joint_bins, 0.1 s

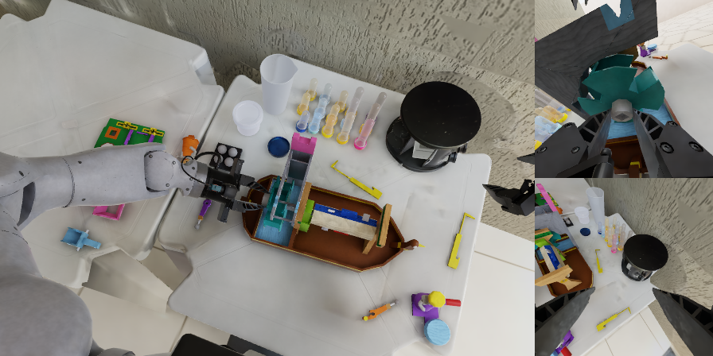R joints 19 -17 -36 -89 57 19 37, 497 -302 288, 45 42 -79, 81 -57 16, 82. L joints 41 -33 9 -79 -26 -34 -20, 368 115 94, 23 -85 -47, -93 -5 -35, 28. Camera 100 12 897, 37 13 -92, 34 -94 0

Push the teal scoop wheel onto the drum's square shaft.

128 128 128 128 128 128 128 255 128 127 128 128 128 129 128 0
